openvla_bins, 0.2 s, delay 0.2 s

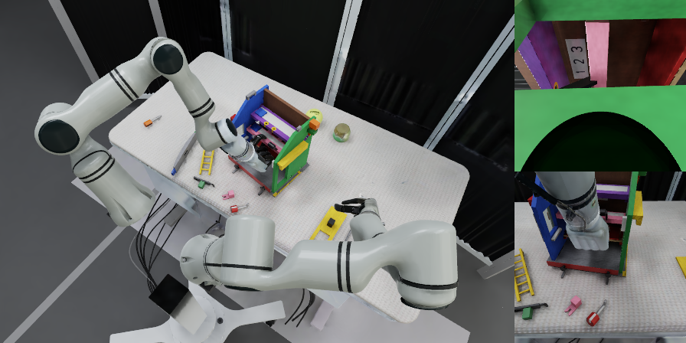R 237 95 947, -69 -34 64, 72 -16 68, 34, tips -17 95 113, -33 123 135, -29 87 77, -41 86 60, -60 81 54. L 26 -106 1080, 24 -79 56, -3 57 82, 11, tips 14 97 105, 40 108 134, 36 84 80, 48 85 63, 64 81 53. Camera 976, 0 -55 -83

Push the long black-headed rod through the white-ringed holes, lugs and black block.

128 128 128 128 128 128 85 128 128 128 128 128 128 128 128 128 128 128 128 128 128 128 131 126 130 131 130 126 0 128 128 128 128 128 128 128 128 128 128 128 128 128 128 128
